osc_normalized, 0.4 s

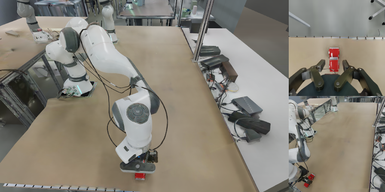R 489 -575 40, 1 0 -100, -100 0 -1, 64. Camera 518 -853 716, -3 74 -67, 100 4 0

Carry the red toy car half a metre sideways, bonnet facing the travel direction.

[-0.001, 0.002, 0.227, 0.000, 0.000, 0.000, -1.00]
